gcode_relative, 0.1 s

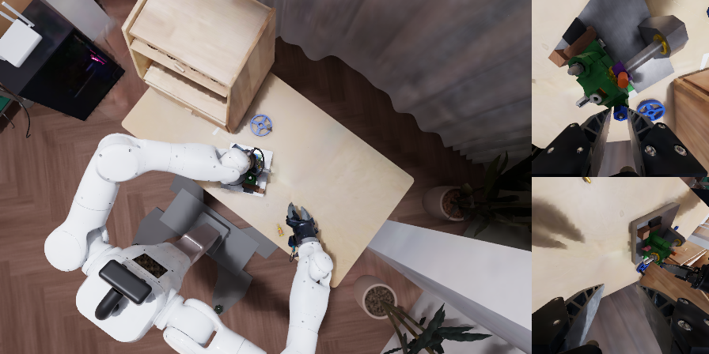R 451 -280 165, 51 53 -68, -18 84 52, 52. L 513 -29 134, 33 -9 -94, 24 97 0, 22. Camera 429 -148 1280, 4 3 -100, 58 -81 0

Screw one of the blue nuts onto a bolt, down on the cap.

T1 G91 G1 X0.0 Y0.0 Z0.0 A0.0 B0.0 C0.0 S50.8
T2 G91 G1 X-0.3 Y0.0 Z-0.2 A-0.1 B0.1 C-0.2 S18.9
